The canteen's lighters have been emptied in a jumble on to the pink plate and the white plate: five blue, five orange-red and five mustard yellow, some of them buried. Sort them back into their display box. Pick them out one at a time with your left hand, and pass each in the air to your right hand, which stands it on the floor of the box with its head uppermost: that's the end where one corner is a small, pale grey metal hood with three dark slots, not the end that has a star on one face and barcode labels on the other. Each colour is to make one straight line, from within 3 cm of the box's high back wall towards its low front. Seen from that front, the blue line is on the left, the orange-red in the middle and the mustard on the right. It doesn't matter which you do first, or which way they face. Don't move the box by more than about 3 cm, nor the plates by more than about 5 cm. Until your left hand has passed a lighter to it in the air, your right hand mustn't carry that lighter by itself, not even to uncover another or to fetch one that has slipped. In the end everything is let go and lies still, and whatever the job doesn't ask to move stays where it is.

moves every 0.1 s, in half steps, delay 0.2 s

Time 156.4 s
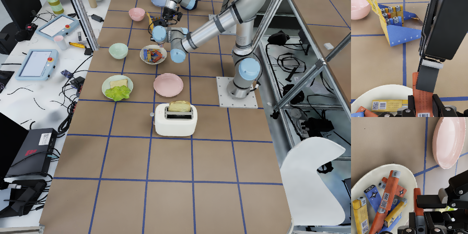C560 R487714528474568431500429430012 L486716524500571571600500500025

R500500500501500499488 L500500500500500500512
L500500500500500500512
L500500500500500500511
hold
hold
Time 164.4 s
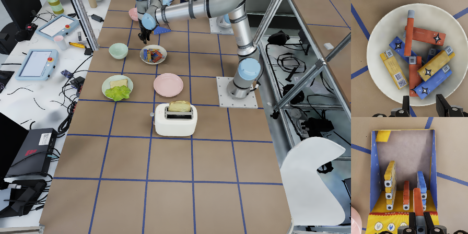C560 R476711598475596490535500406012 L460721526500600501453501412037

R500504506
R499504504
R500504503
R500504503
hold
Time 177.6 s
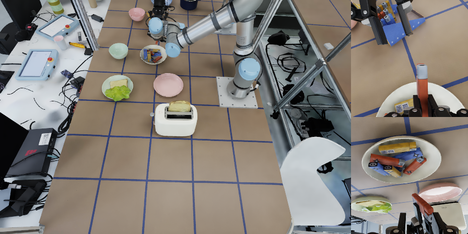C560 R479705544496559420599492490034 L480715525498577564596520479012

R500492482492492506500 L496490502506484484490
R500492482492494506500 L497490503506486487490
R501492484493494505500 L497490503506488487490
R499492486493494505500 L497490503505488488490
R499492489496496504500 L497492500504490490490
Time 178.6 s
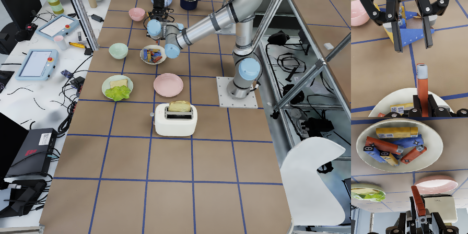C560 R480704540499553415600497496034 L479713526499573568599508493012

R500494492 L499494501504494493490
R500494492496498502500 L499494501502494491490
R500494492496498502500 L499494501503494494490
R498494490494496503500 L497494500501492493490
R498494490496496504500 L497494500503492494490
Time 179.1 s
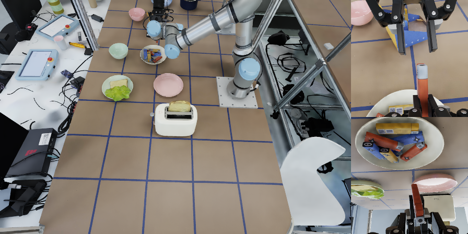C560 R480703539499552415600498498034 L479712526500572570600504496012

R498494490496496504500 L497494500504492493490
R500496492 L497494500503494494490
R500496494 L499494501501496496490
R500496497
R499496499
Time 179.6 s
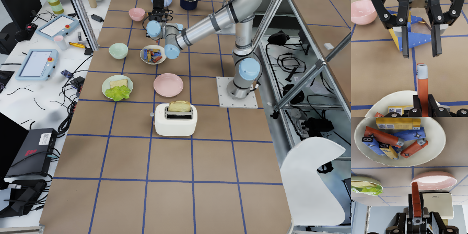C560 R480703537500550414600500499034 L479712526500571571600501499012

R499496499
hold
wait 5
R500504494500500500496
R498510490
R496516483
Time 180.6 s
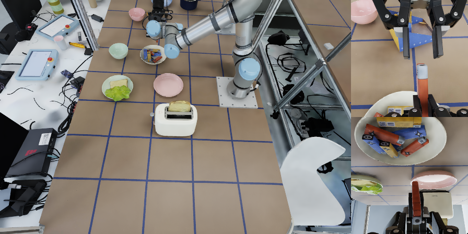C560 R480702537500550413600500500034 L479711527500571570600500500012

R495522479
R496524475
R497526473
R497522479500500500494
R499516486500500500494
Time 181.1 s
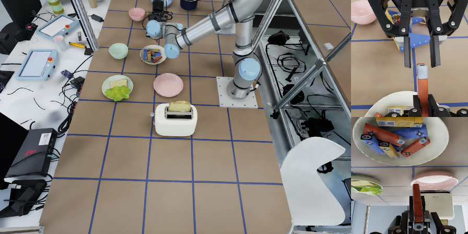C560 R479705534500550413600500500030 L479711527500571570600500500012

R500512492500500500489
R500508494500500500489
R500506497500500500475
R500504497500500500476
R500504500500500500480
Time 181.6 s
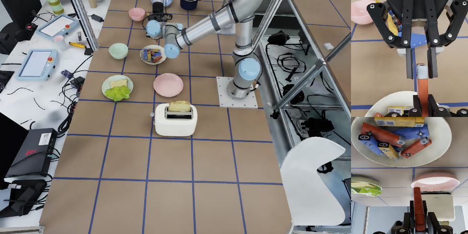C560 R479707532500550413600500500020 L479711527500571570600500500012

R500502500500500500481
R500502500500500500488 L500502500501500499520
R501502501500500500488 L500502500501500499520
R501502501500500500488 L500502500501500499520
L500500500500500500520
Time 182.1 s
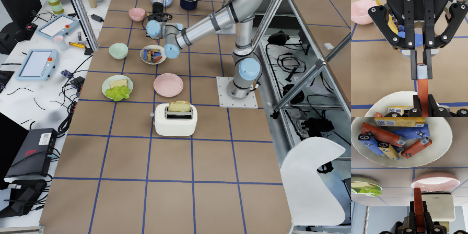C560 R479707532500550413600500500012 L479711526500571570600500500012

L500500500500500500514
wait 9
R500498508 L500500497
R500498518 L500500494
R500500530503502497490 L499500489
R501500538505506494490 L501500487
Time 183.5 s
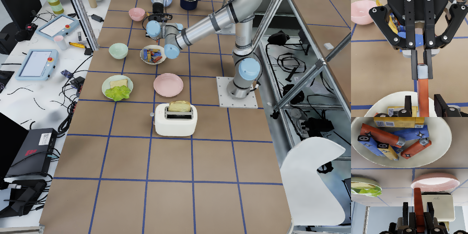C560 R479707533500550413600500500012 L479711526500571571600500500032

R501502544511510491490 L501500484
R501504547514512488490 L502500483
R501504550516516485490 L502500483499502501500
R501504550519518485490 L500502482496502502500
R503504551520518483490 L500502482492506506500
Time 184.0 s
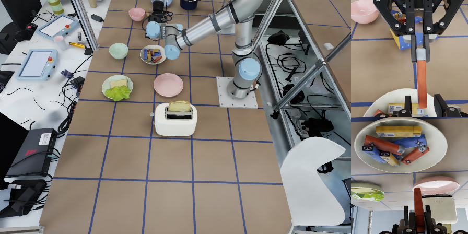C560 R479707539498554416600497496012 L478711524500571571600500500032

R503504551520520483490 L498504482488508508500
R504506549520520483490 L496504483483512509500
R504506549519520485490 L492504485482512511500
R504506549519520485490 L492506488481514512500
R503504551519522485490 L489508488481514512500
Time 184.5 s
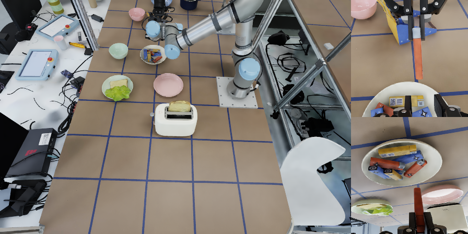C560 R480708547495563423598489484012 L478712521500575566600504496032

R503504551519522485490 L490508491481514512500
R503504551519522485490 L488508492482516511500
R503504551518522486490 L488510492481516509500
R504506549518522486490 L488512492481516509500
R504506549518522486490 L487512494481516509500
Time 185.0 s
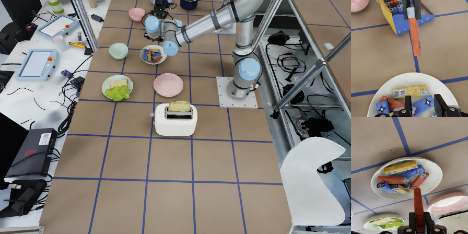C560 R480708554492571430595484473012 L477713520500581559599509488032

R504506549518524486490 L487512494481516509500
R503504551519524488490 L487512494481516509500
R503504551518524489490 L487512494481516509500
R503504551518524489490 L487514494481516509500
R503504551518524489490 L487514494482516508500
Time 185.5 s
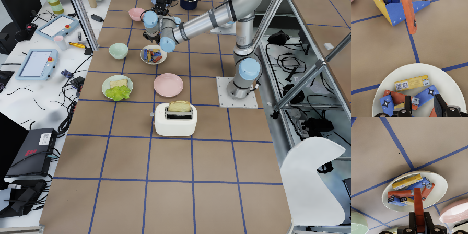C560 R480709562489578439589481459012 L475715518500587550597512479032

R503504551518526489490 L487514494481516507500
R503504551518526489490 L488512495481516507500
R503504551517526491490 L488512495481518507500
R501504550517526491490 L488512495481518507500
R501504550518526492490 L487512494481518507500
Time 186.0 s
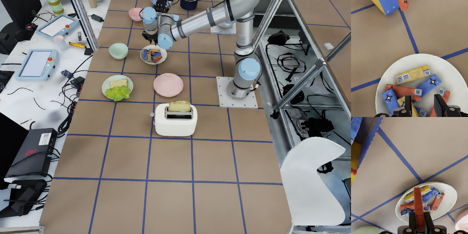C560 R481709570486584448582480446012 L473717517500591541594514469032

R501504550518526492490 L487512494481518507500
R503504551517526493490 L487512494481518507500
R503504551517526493490 L487512494482518505500
R503504551517526493490 L487512494482518505500
R503504551517528493490 L488512495480518504500
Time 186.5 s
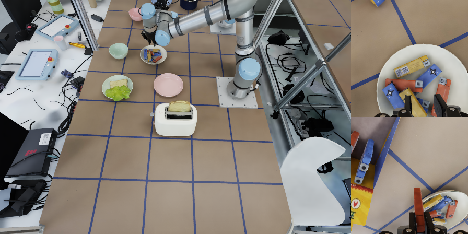C560 R481710576483589457574482435012 L471718516500595532591513460032

R503504551515528495490 L488512495480518504500
R501504550515528495490 L488512495480518504500
R501504550515528495490 L487512494480518504500
R501504550515526495490 L487512494480518504500
R501502538513520498490 L491510495486514504500
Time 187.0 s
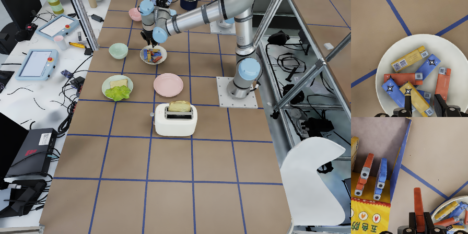C560 R482710585480593468562486423012 L469720515500598521586511450032

R502502537513520498490 L491510495487514502500
R502502534510518498490 L493508496487512502500
R502502531510518498490 L493508496489512501500
R502502531508518500490 L493508496489512501500
R500502530508516500490 L494508497489510501500
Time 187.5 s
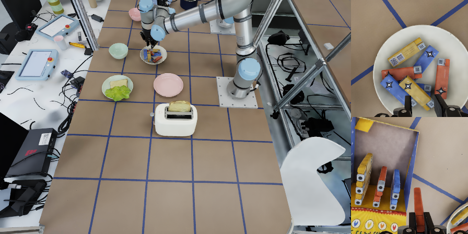C560 R482711590479595475554490417012 L467721514500599515583509444032

R501502528508516500490 L494508497489510501500
R501502525508514500490 L494508497489510501500
R501502523507514498490 L496506499492508500500
R500502521506512500490 L496506499492508500500
R500502518506512500490 L496506499493508499500
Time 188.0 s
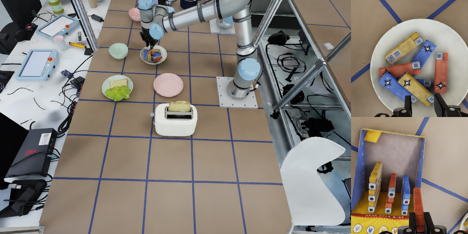C560 R482711594478596481547494412012 L466722513500600509580506440032

R501502517506510500490 L496506499493508499500
R499502516506510500490 L496504499494506500500
R501502514504508501490 L497504500494506500500
R501502511503506500490 L497504500494504500500
R500502508503506500490 L497504500496504499500
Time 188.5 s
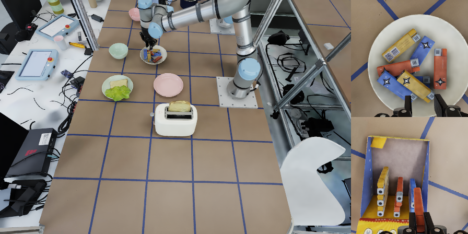C560 R482711597477596486542497409012 L466723513500600505577503437032

R500502508 L497504500
R500502508503506500490 L497504500497504500500
R500502508
R500502508503506500490 L499502501497504500500
R500502508 L499502501
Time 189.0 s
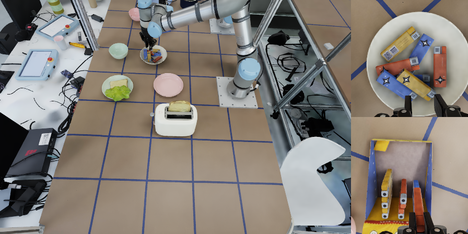C560 R482711598477596488539498408012 L465723513500600503576502435032

R500500508503504500490 L497502500497504500500
R500500508503504500490
R500500508504504501490 L499502499497504500500
R500502508503506500490
R500502508503506500490 L499502499496502499500
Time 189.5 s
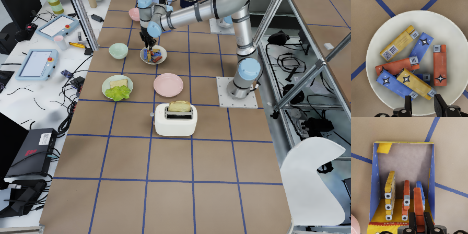C560 R482711600476597490537499407012 L465724513500600502575501434032

R500502506
R499502504
hold
hold
hold
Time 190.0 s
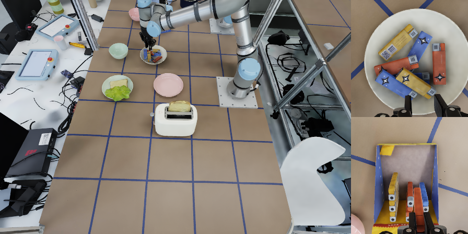C560 R482711601476597491535500406012 L465724512501600500574500433032

hold
R499510501 L506506500
R497520503 L514512499499500499500
R497530506 L520520499
R498538509 L528526499497500497500
R496542510 L531528498
R498544511 L534530498497500497500
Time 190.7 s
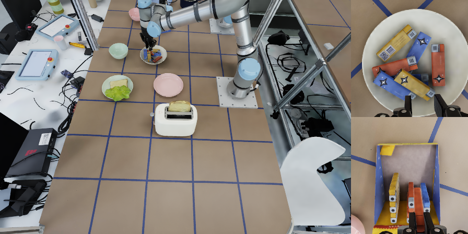C560 R482714602476597491535500406012 L467726512502600499574498433032

R496546510 L534530498496500496500
R498548509 L534530498
R497548506 L534530498497500494500
R499548504 L534530498
R500548503 L534532498497500494500
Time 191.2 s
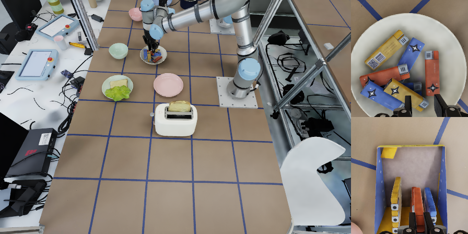C560 R481720603476597491535500406012 L471730512503600498574496433032

R501550501 L532532497
R499550499 L531534498496500496500
R497548497 L530536497
R494544497 L527540497496500496500
R494540497 L524542497497500494500
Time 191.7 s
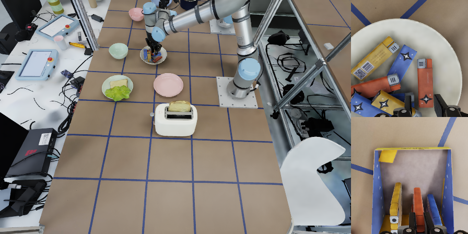C560 R481727603476597491535500406012 L476735512506600496574493433032

R496534496 L520544496
R497530497 L515544498
R498526496 L511540497
R500522497 L507536498
R500516497 L506530497
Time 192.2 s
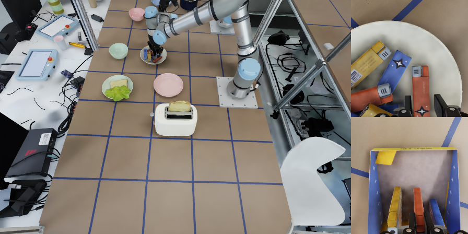C560 R480732603476597491535500406012 L478741511508600495574491434032

R501510499 L504526498
R501506499500500500514 L504522498
R501504499500500500506 L504520498
R501504499500500500506 L504516498
R501502499500500500506 L501512499
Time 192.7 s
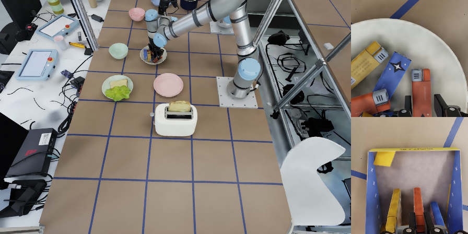C560 R480734603476597491535500406012 L479745511508600495574491434032

R501494499 L501508499500500500468
R500486500 L501506499500500500468
R500476500 L501504499500500500468
R500464500
R497456500 L501496499500500500476
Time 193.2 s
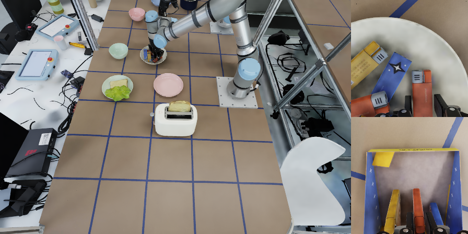C560 R480734603476597491535500406018 L479746511508600495574491434024

R497452500 L501488499500500500476
R497450497501500501515 L501478499500500500476
R498448493501500501515 L501466499
R498452485496502502515 L499458501
R499456477490504502515 L497452503
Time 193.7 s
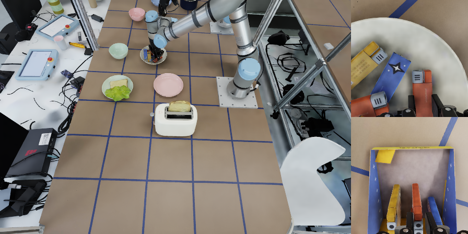C560 R480728602476597491535500406025 L479745511508600495574490434024

R498460469485506502500 L496450507501498501490
R499466462480508501500 L495450512504494501490
R498470458477510501500 L497452519511490502490
R499472456476512500500 L497454524517484502490
R498476455476512500500 L497456530521480503490
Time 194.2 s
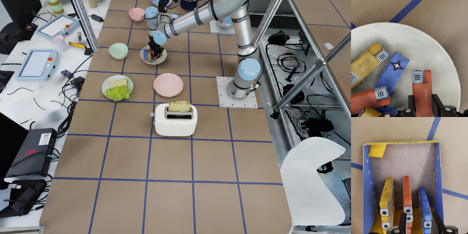C560 R480723597475596485532493405033 L479738512508600496576492435024

R498478455476512500500 L499458531524478503490
R498478455476512500500 L499462534526476502490
R498478455476510500500 L499464537527476500490
R498480455477510498500 L501466538527474500490
R499480453477510498500 L499468540527474500490
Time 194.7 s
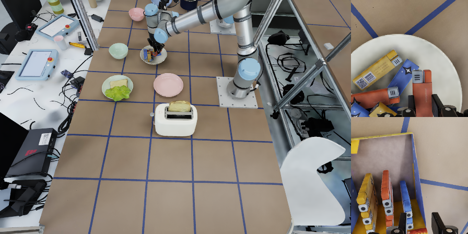C560 R480720591475594475526482405033 L479733517507599508582499442024

R499482453477510498500 L501470541527474500490
R499480453476512497500 L501470541527476497490
R500480452476510497500 L499472543527476497490
R500480452476510497500 L501472544527476497490
R500480452476510497500 L501472544528476496490
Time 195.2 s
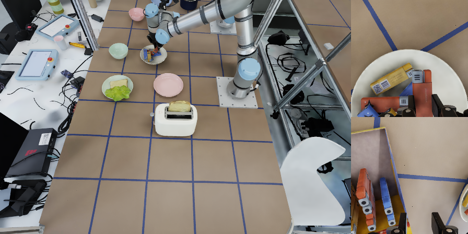C560 R480718583474590465520469407033 L479729523506597524589506455024

R500482452476510497500 L501472544528476496490
R500482452476510497500 L501474544527476494490
R500482452476510497500 L501474544527476494490
R500484452477510496500 L501474544527476494490
R500482452477510496500 L499474543528476493490
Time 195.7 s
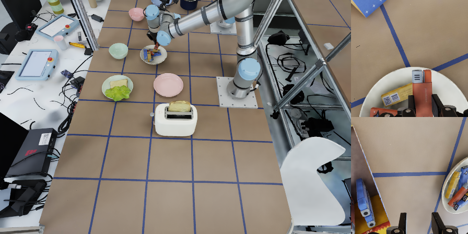C560 R480715577473586456516459410033 L479726529505593536594508467024

R500482452476510494500 L499474543528478493490
R499484453476508494500 L501474541528478493490
R498486463481506497500 L500478533521484495490
R500488465483506495500 L500480530519484493490
R500488467484506497500 L500480530519486493490
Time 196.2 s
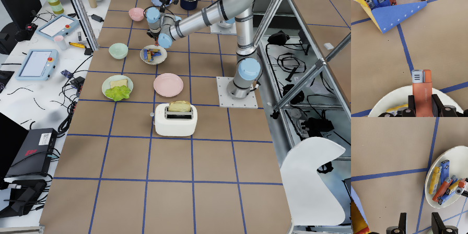C560 R480713569473580447510447416033 L479723536503587550598508480024

R500488470486506495500 L500482527517486493490
R500488470486504495500 L500482527517488493490
R500490473486504495500 L501484525517488493490
R500490473487504496500 L500486524517488493490
R497490476489504498500 L500488521514490494490
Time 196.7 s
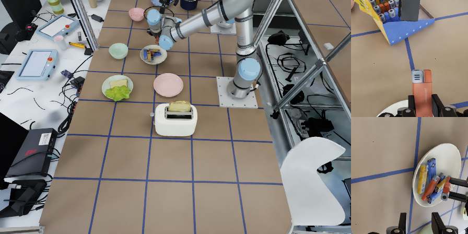C560 R481712565474577442506441419033 L479720540502582557599507487024

R499490477489504498500 L501488520512490495490
R499492480489504498500 L501490517512492495490
R500492482490502496500 L501490517511492497490
R499492483491502498500 L501492514510492495490
R501492484491502498500 L501492514510494495490
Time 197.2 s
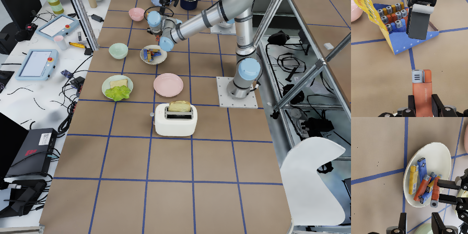C560 R480710561474574437504436423033 L479718543501578563600505493024

R499492486493502499500 L501492511508494497490
R499494489494502497500 L501494511508496497490
R499494489 L500494508506496497490
R498496490496502499500 L500496508506496497490
R498494490 L500496508506496497490
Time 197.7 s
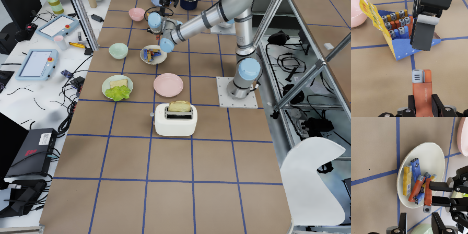C560 R481710560474572435502434425033 L479718545501575566600503495024

R497494492496502499500 L500496508506496497490
R498494493 L500496508506496497490
R500494492496500499500 L499494507506496497490
R500494492496500499500 L499494507504496498490
R500494492494500500500 L500494506504498498490
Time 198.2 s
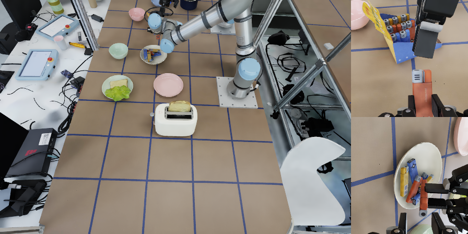C560 R481710558474571434501432427033 L479717546500573568600501498024

R497494492 L500496506504498498490
R497494492494502500500 L502496507506498497490
R498496493 L500496508506496497490
R498496493 L500496506504496498490
R500496494 L500496506
